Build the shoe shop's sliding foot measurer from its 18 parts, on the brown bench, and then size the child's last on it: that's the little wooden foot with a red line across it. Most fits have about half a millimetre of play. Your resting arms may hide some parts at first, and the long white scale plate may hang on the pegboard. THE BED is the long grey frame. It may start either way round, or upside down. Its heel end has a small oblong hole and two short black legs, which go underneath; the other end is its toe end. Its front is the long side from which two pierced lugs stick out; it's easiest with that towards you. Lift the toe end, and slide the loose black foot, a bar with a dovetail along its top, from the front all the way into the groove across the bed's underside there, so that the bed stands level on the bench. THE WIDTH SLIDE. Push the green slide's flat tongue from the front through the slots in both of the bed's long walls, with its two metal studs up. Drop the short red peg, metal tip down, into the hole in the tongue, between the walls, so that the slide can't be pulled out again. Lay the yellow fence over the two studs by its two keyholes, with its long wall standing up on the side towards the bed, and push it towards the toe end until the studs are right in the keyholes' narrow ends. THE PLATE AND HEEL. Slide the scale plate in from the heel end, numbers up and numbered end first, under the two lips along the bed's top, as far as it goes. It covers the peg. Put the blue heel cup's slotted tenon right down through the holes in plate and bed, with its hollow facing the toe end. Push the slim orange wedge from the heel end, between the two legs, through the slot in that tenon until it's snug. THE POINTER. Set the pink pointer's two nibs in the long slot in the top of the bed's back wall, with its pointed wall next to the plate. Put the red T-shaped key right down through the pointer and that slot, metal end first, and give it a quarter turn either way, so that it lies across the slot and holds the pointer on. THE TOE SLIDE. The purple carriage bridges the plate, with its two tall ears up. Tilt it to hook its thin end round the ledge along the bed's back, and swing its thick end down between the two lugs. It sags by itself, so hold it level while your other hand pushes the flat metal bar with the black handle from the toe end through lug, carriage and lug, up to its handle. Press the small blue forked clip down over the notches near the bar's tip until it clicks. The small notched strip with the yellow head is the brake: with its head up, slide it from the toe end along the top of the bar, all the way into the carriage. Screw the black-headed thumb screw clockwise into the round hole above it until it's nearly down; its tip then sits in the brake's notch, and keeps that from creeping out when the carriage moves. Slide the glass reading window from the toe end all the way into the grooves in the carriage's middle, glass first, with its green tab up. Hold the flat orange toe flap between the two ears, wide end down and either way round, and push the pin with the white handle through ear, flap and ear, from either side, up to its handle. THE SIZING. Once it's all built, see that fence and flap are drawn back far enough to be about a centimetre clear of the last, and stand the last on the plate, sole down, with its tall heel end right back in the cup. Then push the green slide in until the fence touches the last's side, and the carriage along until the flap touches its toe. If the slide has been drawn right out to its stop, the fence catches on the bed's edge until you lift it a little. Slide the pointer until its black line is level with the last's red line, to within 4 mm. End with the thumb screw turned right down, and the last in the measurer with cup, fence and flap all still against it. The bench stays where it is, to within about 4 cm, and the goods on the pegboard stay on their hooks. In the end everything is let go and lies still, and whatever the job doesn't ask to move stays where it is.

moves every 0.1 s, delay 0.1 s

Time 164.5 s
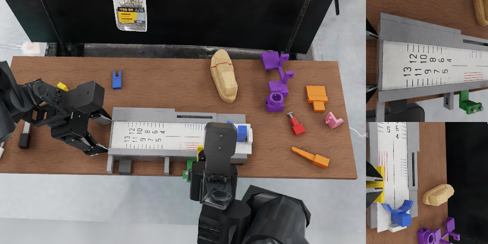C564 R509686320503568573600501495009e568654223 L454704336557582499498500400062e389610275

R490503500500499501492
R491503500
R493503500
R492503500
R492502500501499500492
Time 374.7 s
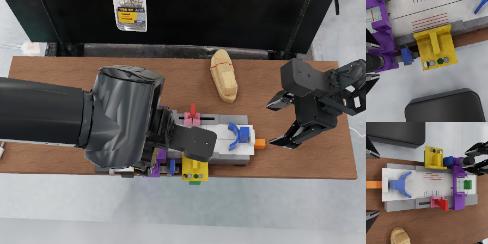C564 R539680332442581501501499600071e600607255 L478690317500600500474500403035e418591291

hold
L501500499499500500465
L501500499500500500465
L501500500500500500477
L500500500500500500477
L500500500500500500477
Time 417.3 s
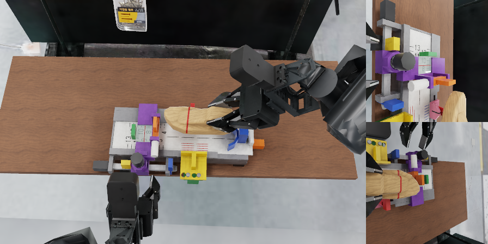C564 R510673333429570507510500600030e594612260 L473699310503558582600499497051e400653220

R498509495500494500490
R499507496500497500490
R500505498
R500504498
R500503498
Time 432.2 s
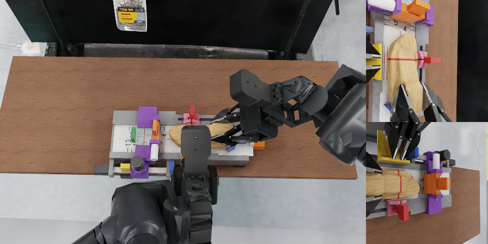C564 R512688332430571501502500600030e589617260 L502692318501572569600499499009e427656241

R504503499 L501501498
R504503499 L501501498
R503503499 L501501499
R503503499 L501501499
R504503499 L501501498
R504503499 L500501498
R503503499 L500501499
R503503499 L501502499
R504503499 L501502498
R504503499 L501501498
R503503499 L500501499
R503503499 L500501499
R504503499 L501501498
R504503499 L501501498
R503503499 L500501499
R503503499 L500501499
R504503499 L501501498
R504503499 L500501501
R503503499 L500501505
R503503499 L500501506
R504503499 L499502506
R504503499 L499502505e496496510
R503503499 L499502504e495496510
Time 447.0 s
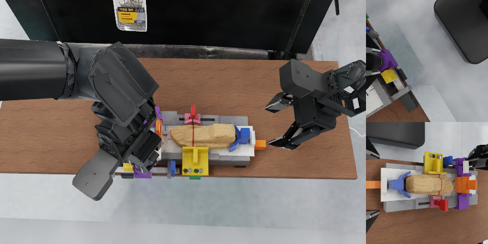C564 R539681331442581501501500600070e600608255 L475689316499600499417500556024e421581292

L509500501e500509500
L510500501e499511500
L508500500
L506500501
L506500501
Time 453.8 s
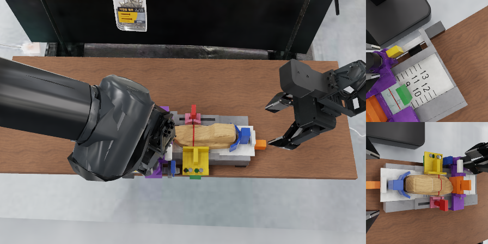C564 R539681331442581501501500600070e600608255 L480689316499600501552500585033e424579292

L500499500500464499500
L503499500500460499500
L505499498499460499500
L505499500500459499500
L504499500500459498500
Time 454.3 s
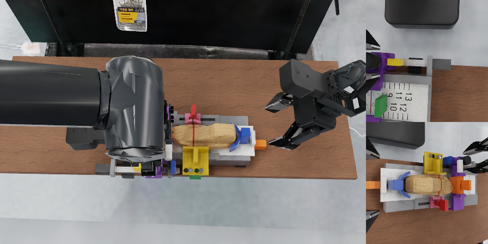C564 R539681331442581501501500600070e600608255 L480689316498600501490499600033e424590292

L503500499499459498500
L502500500499457498500
L500500501499454499500
L496500502499451500500
L494501500499469501500
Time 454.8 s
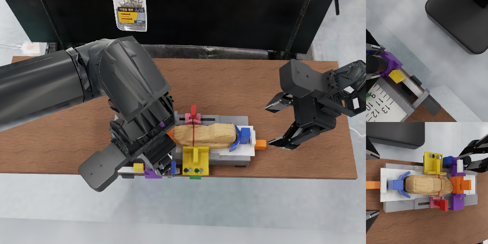C564 R539681331442581501501500600070e600608255 L482688316501600501426500568033e420604289

L494504498499493502500
hold
hold
hold
hold
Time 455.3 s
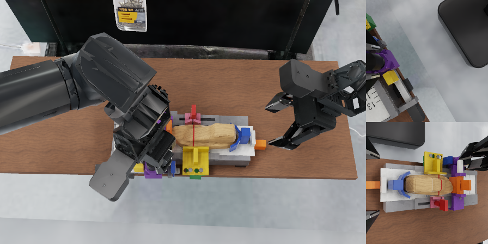C564 R539681331442581501501500600070e600608255 L481689316500600500416500554033e416605288

L499499500500500500467
L499499500500500500467
L500499500500500500477
L500499500500500500477
L500499500500500500477
L501499500
L502499501
L502499501500506499490
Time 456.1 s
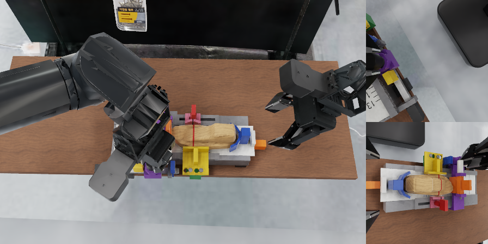C564 R539681331442581501501500600070e600608255 L481689316499600500416500554024e417605288

L502499500500512499490
L502499500500514500490
L502499500500514500490
L502499501500514500490
L503499501500514500490
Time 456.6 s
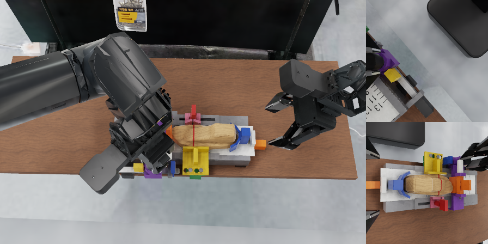C564 R539681331442581501501500600070e600608255 L480689316500600500430500571025e420603289

L503499500501514500490
L503499500501514499490
L503499500500514499490
L503499500500514500490e505484504
L503499500501509500490e503485504
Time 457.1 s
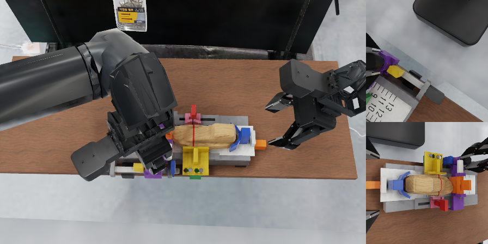C564 R539681331442581501501500600070e600608255 L480689316500600499450500587025e423601290

L502499500501503500490
L502499500
L503499500
L503499500
L503499500
L502499500
L502499500
L502499500
L502499500
L502499500
L502500500
L502500500
L502500500500504499490
L502500500500508499490
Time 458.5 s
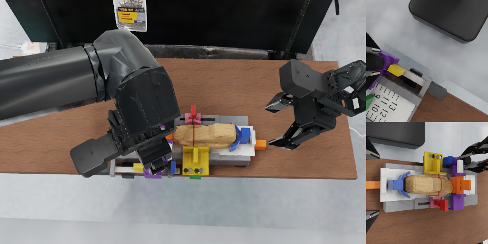C564 R539681331442581501501500600070e600608255 L481689316499600500455500589025e424598291

L502499499500510500490
L501499499500510500490e504484503
L501500499500510500490e504483503
L500500499500510501490
L500500499500506501490
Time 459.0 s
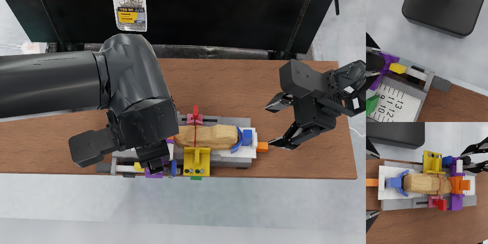C564 R539681331442581501501500600070e600608255 L481689316500600500471500596026e425593292

hold
hold
hold
L500500499500500500514
L500500499500500500512
L499500500500500500509
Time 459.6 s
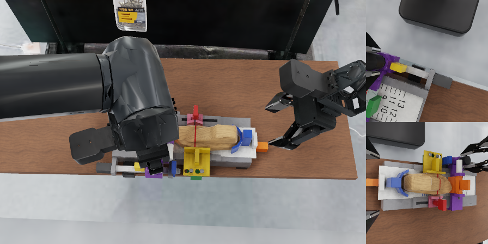C564 R539681331442581501501500600070e600608255 L481689316500600500474500597030e425592292

L498500502
L498500502
L498501501
L498501501
L498485502
L497470502
L485469504502500500505
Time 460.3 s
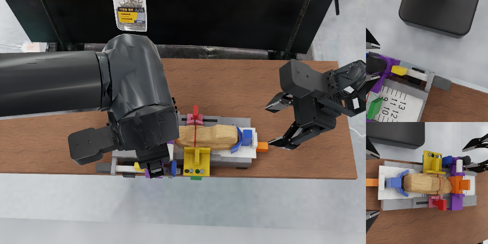C564 R539681331442581501501500600070e600608255 L481685315500600499474501597036e424590292

L472478504502500500505
L476489502e482480497
L475492502500499501508e483480496
L465493503501500502507
L460493503501499501505
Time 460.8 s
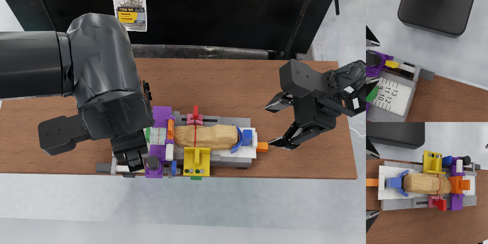C564 R539681331442581501501500600070e600608255 L471676316501600499475501597044e415581291

L462493500500500500508
L462492500501500501507
L465493500e475485488
L477496501e485487492
L479496502500499501507
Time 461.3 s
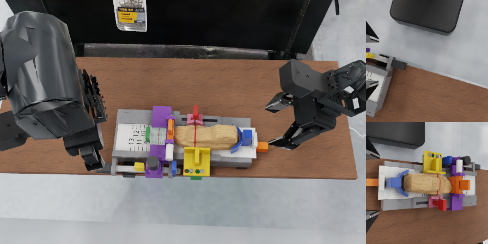C564 R539681331442581501501500600070e600608255 L454673316500600500475500597053e400576286

L480496501500499500507
L481497501501499500505
L484498501
L487499501
L489499501
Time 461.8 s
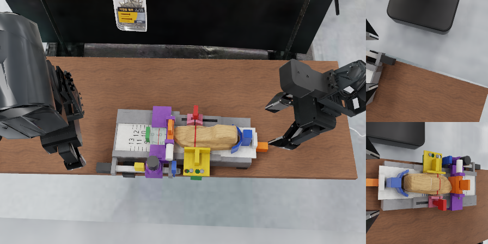C564 R539681331442581501501500600070e600608255 L446671316500600500474500597060e394573282

L490499501
L490499501
L491499501
L491499501
L494500501
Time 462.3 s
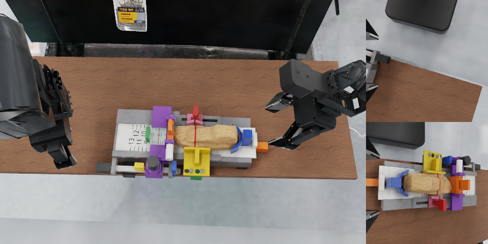C564 R539681331442581501501500600070e600608255 L442670317500600500474500597060e392572281

L496500501
L498501501
L498501501
L498501501
L498501501
L498501501
L498501500
L498501500
Le502496501
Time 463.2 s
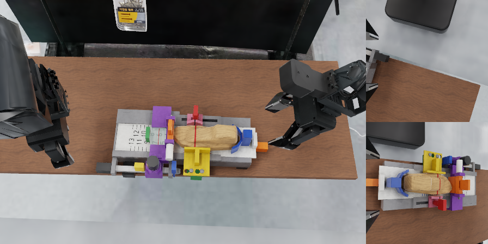C564 R539681331442581501501500600070e600608255 L442670317500600500474500597060e391572280

Le502496501
L499499502
L499499502
hold
hold
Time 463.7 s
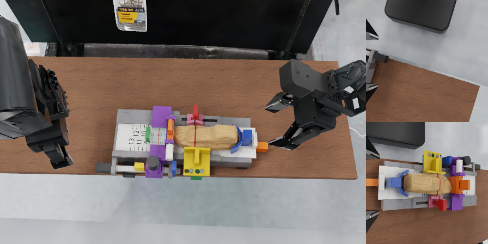C564 R539681331442581501501500600070e600608255 L441670317500600500474500597060e391571280

hold
hold
hold
hold
hold
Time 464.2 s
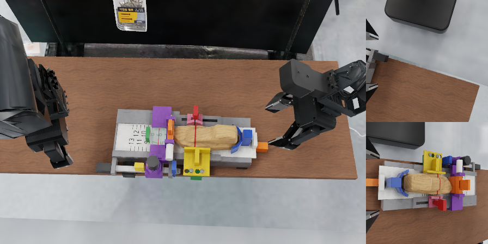C564 R539681331442581501501500600070e600608255 L441670317500600500474500597060e391571280

hold
hold
hold
hold
hold
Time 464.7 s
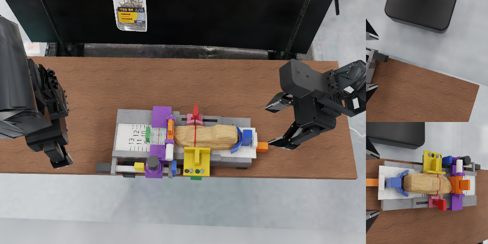C564 R539681331442581501501500600070e600608255 L441670317500600500474500597060e391571280

done
